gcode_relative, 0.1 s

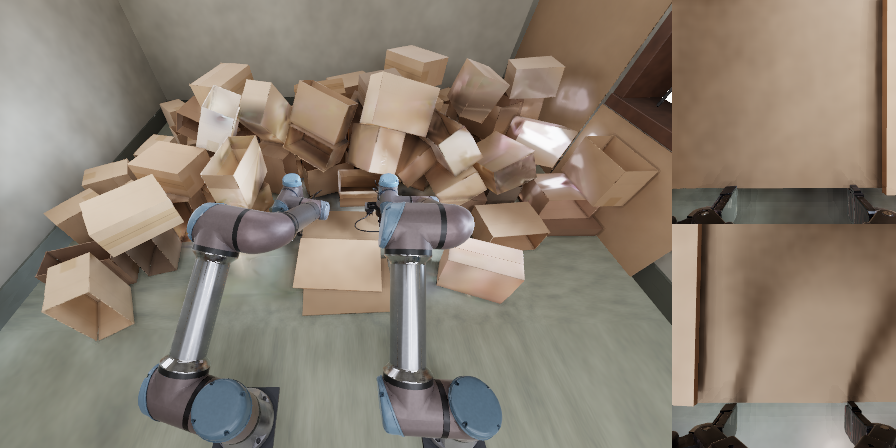R 769 -192 18, 1 0 -100, 100 -6 1, 87. L 789 202 12, 0 0 -100, -100 6 0, 88. Camera -100 6 1046, 66 2 -75, -1 -100 -3

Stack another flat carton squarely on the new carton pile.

T1 G91 G1 X0.5 Y-0.5 Z6.5 A0.0 B0.0 C0.0 S87.2
T2 G91 G1 X0.1 Y0.4 Z6.0
